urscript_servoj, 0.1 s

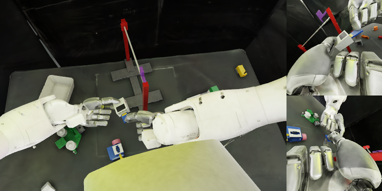R joints 113 -28 -40 119 75 -39 11, 374 55 182, 28 92 -27, 9 26 96, 1, tips -42 -91 191, -40 -97 191, -27 -77 97, -7 -79 92, 11 -86 82. L joints 100 -40 -50 79 54 33 -29, 432 73 179, -12 -96 27, -16 -25 -95, 26, tips -47 76 195, -48 112 195, -27 78 98, -5 80 94, 13 86 84. Camera 171 32 800, 41 -7 -91, -17 -99 0
servoj([1.9788, -0.4940, -0.7046, 2.0684, 1.3166, -0.6769, 0.1975]) # right
rq_move(251) # right
set_thumb([-0.042, -0.091, 0.191]) # right
set_index([-0.040, -0.097, 0.191]) # right
set_middle([-0.027, -0.077, 0.097]) # right
set_ring([-0.007, -0.079, 0.092]) # right
set_little([0.011, -0.086, 0.082]) # right
servoj([1.7509, -0.6901, -0.8707, 1.3851, 0.9480, 0.5681, -0.5084]) # left
rq_move(188) # left
set_thumb([-0.047, 0.076, 0.195]) # left
set_index([-0.048, 0.112, 0.195]) # left
set_middle([-0.027, 0.078, 0.098]) # left
set_ring([-0.005, 0.080, 0.094]) # left
set_little([0.013, 0.086, 0.084]) # left

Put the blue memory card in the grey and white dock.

servoj([1.9802, -0.5003, -0.7054, 2.0823, 1.3207, -0.6821, 0.2045]) # right
rq_move(255) # right
rq_move(255) # left
set_ring([-0.005, 0.079, 0.094]) # left
